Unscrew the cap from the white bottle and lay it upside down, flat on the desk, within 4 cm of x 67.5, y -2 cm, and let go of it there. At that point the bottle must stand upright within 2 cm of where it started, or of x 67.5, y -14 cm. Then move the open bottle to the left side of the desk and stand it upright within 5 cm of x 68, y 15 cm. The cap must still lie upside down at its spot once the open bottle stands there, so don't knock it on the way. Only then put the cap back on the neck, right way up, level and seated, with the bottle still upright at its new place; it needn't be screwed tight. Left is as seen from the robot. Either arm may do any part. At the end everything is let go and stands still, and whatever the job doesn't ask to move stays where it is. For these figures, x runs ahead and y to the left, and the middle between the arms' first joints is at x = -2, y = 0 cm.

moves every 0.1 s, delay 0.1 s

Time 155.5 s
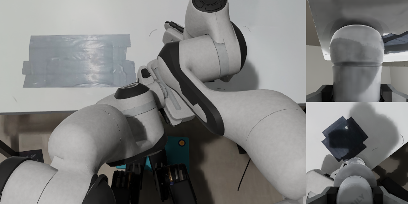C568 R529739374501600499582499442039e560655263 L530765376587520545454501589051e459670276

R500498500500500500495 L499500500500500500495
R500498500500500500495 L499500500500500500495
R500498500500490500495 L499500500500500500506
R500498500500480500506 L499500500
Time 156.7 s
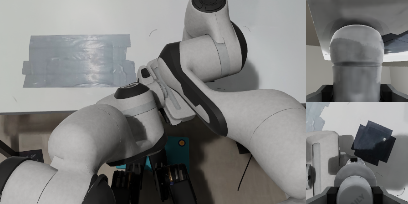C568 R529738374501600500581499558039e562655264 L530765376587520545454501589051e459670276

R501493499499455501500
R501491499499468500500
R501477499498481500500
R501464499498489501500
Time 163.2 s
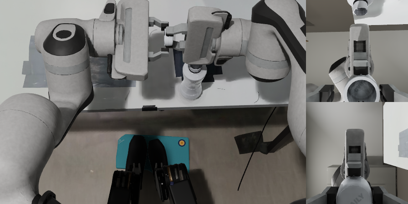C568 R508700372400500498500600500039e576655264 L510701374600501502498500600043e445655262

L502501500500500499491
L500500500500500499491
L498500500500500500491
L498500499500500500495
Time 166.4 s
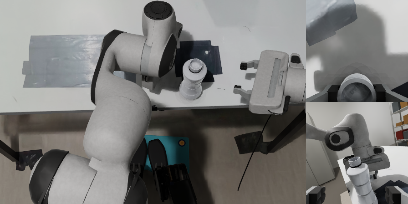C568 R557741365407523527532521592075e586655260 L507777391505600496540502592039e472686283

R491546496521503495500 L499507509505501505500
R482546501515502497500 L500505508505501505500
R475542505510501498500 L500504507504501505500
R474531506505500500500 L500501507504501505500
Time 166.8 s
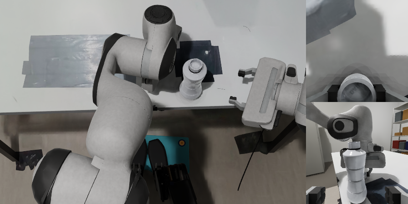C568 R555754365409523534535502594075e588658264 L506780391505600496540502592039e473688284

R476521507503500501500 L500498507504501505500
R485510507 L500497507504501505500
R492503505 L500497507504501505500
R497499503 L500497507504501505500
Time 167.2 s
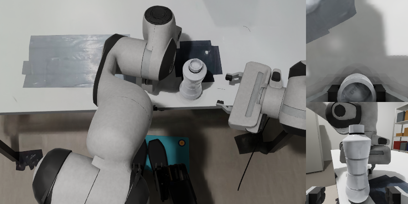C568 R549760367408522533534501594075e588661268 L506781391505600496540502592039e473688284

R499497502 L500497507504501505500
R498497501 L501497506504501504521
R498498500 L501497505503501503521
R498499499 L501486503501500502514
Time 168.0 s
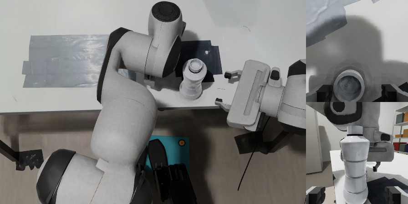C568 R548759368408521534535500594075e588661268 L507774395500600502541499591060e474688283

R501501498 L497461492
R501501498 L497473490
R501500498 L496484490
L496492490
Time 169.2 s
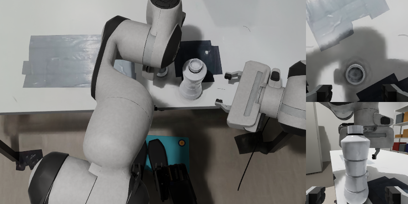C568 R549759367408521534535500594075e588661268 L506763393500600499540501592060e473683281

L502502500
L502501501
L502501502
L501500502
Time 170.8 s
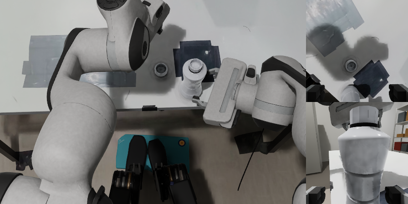C568 R531761371408521534535500594075e584663272 L494735388533593518554466577078e457659265

R490510516 L442457442515515474500
R494509514 L440462442515514475500
R496507512 L443466445514513476500
R497506511 L447467448513513477500
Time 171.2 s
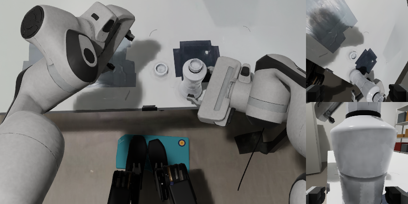C568 R529762372408521534535500594075e583665274 L476722373558578523554442561078e446648248

R496506511 L459472459511511481500
R496506510 L468476468510508483500
R496506509500500500495 L484484481507504488500
R497505506500500500495 L495490491504502492500
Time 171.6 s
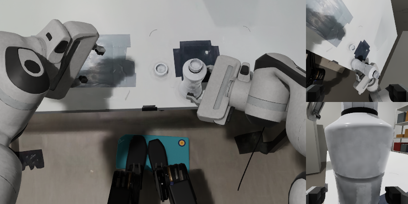C568 R529763374409521535535500594075e584666275 L464716362571567524550429550078e441644237

R499504504500500500495 L501493497503501494500
R501502501500500500491 L503494500502501494500
R502500500500500500495 L503494500502500495500
R502498499500500500491 L502494501502500495500
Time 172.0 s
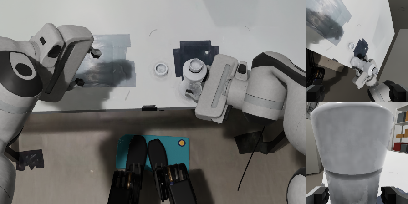C568 R528765375409520535536500593054e584667277 L464715361572565523550428549078e440643235

R501498498500500500491 L501496501502500496500
R500497498500499500491 L500497500501500497500
R500497498500499500491
R500497498500499500495
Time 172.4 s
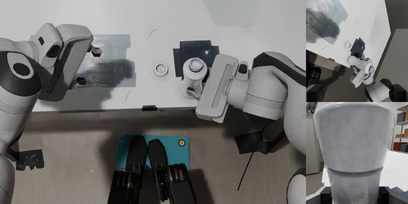C568 R528765375409521535536500593051e584668277 L464714361574563524547426548078e440643235

R500497498500499500495
R498483498500500500495
R495469499500500500506
R491461500
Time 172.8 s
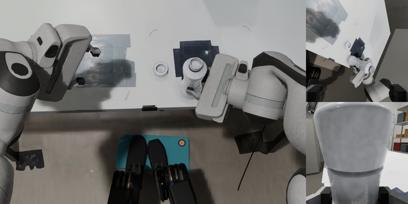C568 R528763376409520535535499594051e583666276 L464714361574562525547426548078e440643235

R487459500
R489470498
R493483495
R497495494
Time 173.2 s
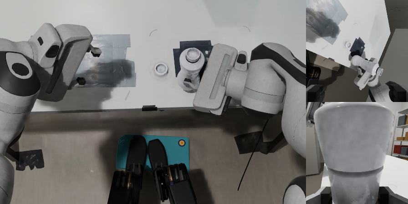C568 R525752377408520534534497594051e580663273 L464714361574562524547426547078e440643235

R500501494497501500500
R500502494497501501500
R501502495
R501501496
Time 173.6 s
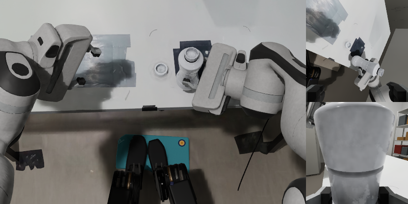C568 R525753377408520534535498594051e580662272 L464714361574562524547426548078e440643235

R501499497
R501498499
R501497499
R501498500
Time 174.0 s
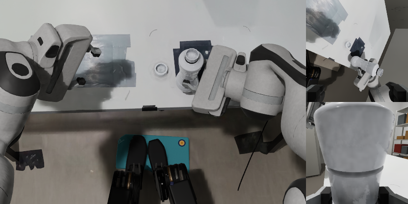C568 R525753376408520534535500594051e580662272 L464714361574562524547426547078e440643235

hold
hold
hold
hold
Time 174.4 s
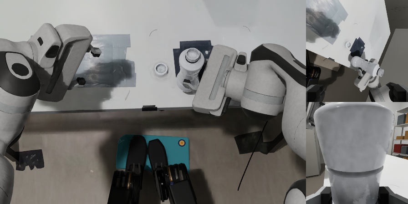C568 R525752376408520535535500594051e580662271 L464714361574562524547426547078e440643235

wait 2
R484500505500498499500
R468500509500497499500
R445500516500495499500
R428501524500493500500
R419503530500492501500
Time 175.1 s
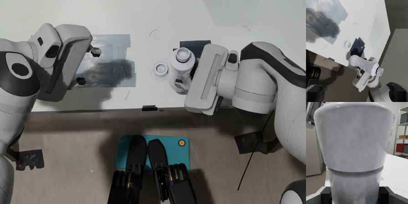C568 R514751376408522531532499595051e576663273 L464714361574562524547426547078e440643235

R416506535500492501500
R419510537500493501500
R422512537500492501500
R430513535500492501500
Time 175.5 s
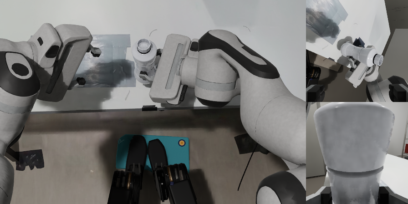C568 R488749382405522524525500597051e568669280 L464714361574562524547426547078e440643235

R437513534501493501500
R447515531501494500500
R455517528501495500500
R466523524501495499500
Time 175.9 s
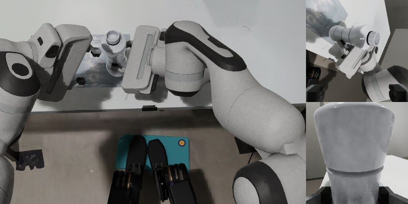C568 R471749387404520519520501598051e561678287 L464714361574562525547426547078e440643235

R474529520501496499500
R484533517501497499500
R490534514501498498500
R494532511501498498500
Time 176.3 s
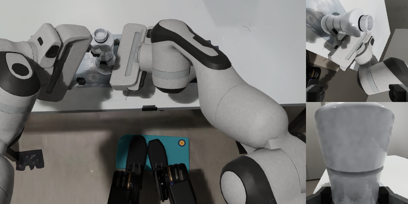C568 R465754390403520517518502598051e557684290 L464714361574562525547426547078e440643235

R496529509502498498500
R496525508503497498500
R496523507503497497500
R496522507504497497500
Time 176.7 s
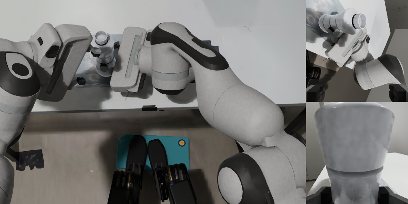C568 R465759391404520517518504598051e557688292 L464714361574562525547426547078e440643235

R496521506504497497500
R496518506504497498500
R496516506504497498500
R496515506504497498500
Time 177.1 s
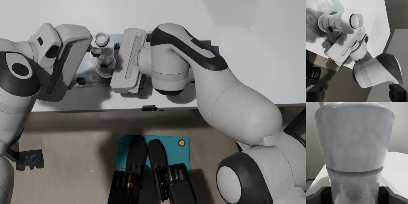C568 R465761391404520517518504598051e557689293 L464714361574562525547426547078e440643235

R496514506504497498500
R496514505503497498500
R496512505503498498500
R497508504502498499527
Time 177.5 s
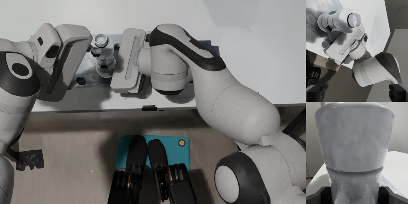C568 R464764392404522516517501599051e556691293 L464714361574562525547426547078e440643235

R499503503501499500527
R501499501501499501519
R502497500
R519493495
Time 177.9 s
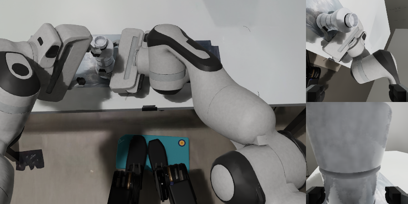C568 R463765393404521516516500599075e555693294 L464714361574562525547426547078e440643235

R535491492
R558487488499499495500
R575484482499498491500
R571485479499495481500
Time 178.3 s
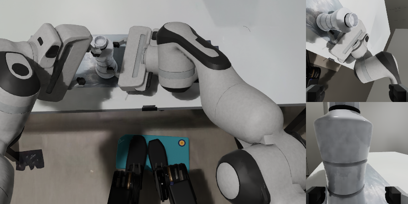C568 R475764395404523515515497599075e559690293 L464714361574562525547426547078e440643235

R558487478498494473500
R539491479498493468500
R524494482498493466500
R518498486499494465500
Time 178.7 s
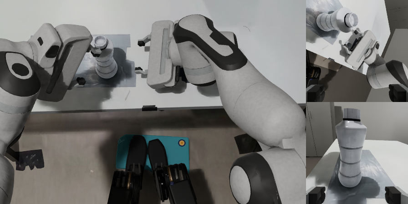C568 R491761392413548507504493600075e561681289 L464714361574562525547426547078e440643235

R517502490500495464500
R519502493501495465500
R521501496502495466500
R522500498502495467500
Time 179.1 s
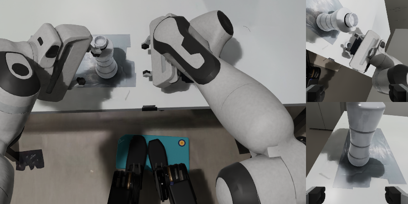C568 R495762391437577500491492599075e554676285 L464714361574562525547426548078e440643235

R522499499502495467500
R522499499501495467500
R521498499501495468500
R520498499501495470500
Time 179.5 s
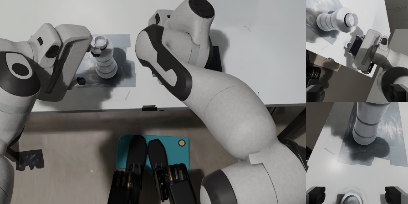C568 R502763391469595499479494598075e547675283 L464714361574562525547426548078e440643235

R519499499501496472500
R516501500500497477500
R513502501500498481500
R509503502500500489500
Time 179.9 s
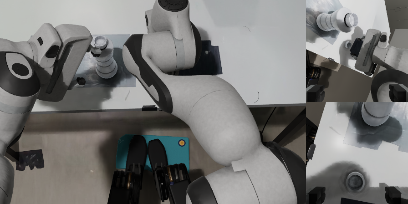C568 R506762391496600500471499596075e542676281 L464714361574562525547426548078e440643235

R506503502500502494500
R505503501499503498500
R505502500499503499500
R504501499
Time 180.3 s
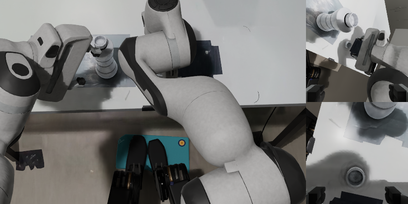C568 R506762392500600501470499596075e540677281 L464714361574562525547426548078e440643235

R503501499
R503501499
R502501499
hold
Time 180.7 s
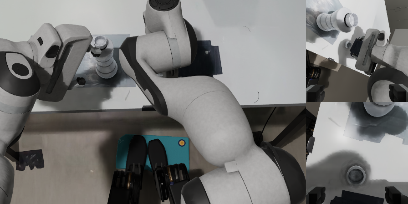C568 R507762392501600500472500596075e540677281 L464714361574562525547426548078e440643235

hold
hold
hold
R500513500
R499525500
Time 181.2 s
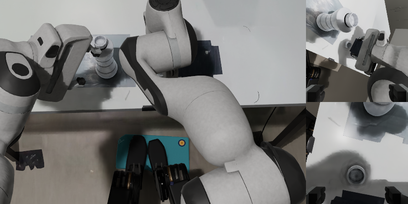C568 R507763391501600500473500596075e540678282 L464714361574562525547426548078e440643235

R499534501
R498538502
R497534503
R497528503
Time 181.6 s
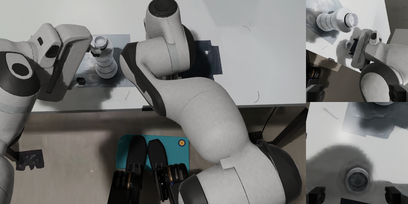C568 R508773391502600498473502596075e539681284 L464714361574562525547426548078e440643235

R496520503502500502500
R495514503502500502500
R495507503502500503500
R496503503502500503500
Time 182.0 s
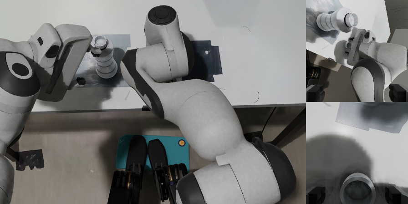C568 R508779391503600498473503596075e539684285 L464714361574562525547426548078e440643235

R496500503502500503495
R496499503502500503495
R496500503502500503495
R496500503502500503491
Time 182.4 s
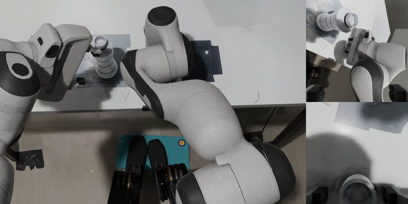C568 R507779391502600499473502596068e539684285 L464714361574562525547426548078e440643235

R498500502502500502495
R499500500501500501491
R500501499500500501491
R500501498500500500491
